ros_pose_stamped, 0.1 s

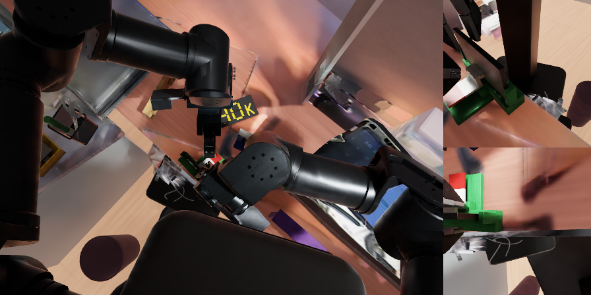R 218 80 80, 11 22 -97, -88 48 1, 24. L 284 101 79, -63 -18 -76, 73 22 -65, 0. Camera 154 28 853, 19 6 -98, 31 -95 0
right_pose: {position: {x: 0.2176, y: 0.0805, z: 0.0796}, orientation: {x: -0.507, y: 0.853, z: 0.068, w: 0.106}}
right_gripper: {position: 0.0238}
left_pose: {position: {x: 0.2842, y: 0.1006, z: 0.0787}, orientation: {x: -0.561, y: -0.751, z: 0.278, w: 0.210}}
left_gripper: {position: 0.0000}

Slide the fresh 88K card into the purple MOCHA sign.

right_pose: {position: {x: 0.2172, y: 0.0674, z: 0.1139}, orientation: {x: -0.532, y: 0.837, z: 0.068, w: 0.111}}
right_gripper: {position: 0.0537}
left_pose: {position: {x: 0.3170, y: 0.0996, z: 0.0967}, orientation: {x: -0.560, y: -0.762, z: 0.262, w: 0.193}}
left_gripper: {position: 0.0400}
